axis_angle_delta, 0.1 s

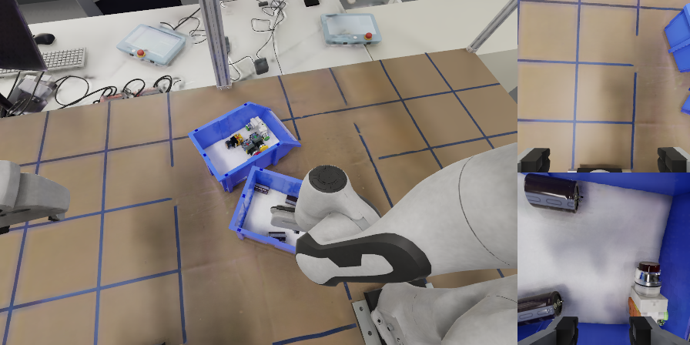R 250 -151 109, -17 1 -99, -41 -91 6, 36. L 328 373 387, 0 -2 -100, 3 -100 2, 78. Camera 152 9 799, 40 -9 -91, -21 -98 0

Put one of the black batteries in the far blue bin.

right position: 0.8 2.5 0.1; rotation: 0.80 0.58 0.15 3.5; gripper: 3.6
